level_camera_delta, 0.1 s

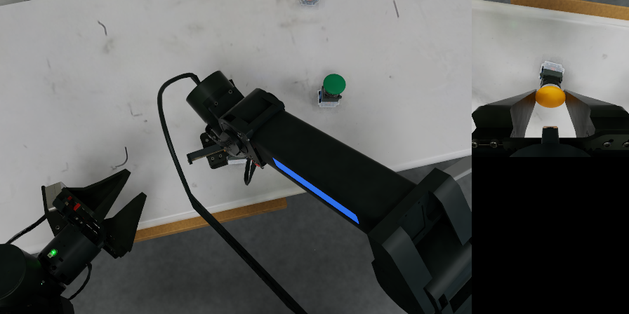R 2 747 257, -6 97 24, -94 3 -33, 41. L -146 615 145, 63 9 77, 13 97 -22, 70. Camera 817, 0 95 30, 100 0 0

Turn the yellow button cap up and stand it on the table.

R500509500500500500459 L500500500500500500502
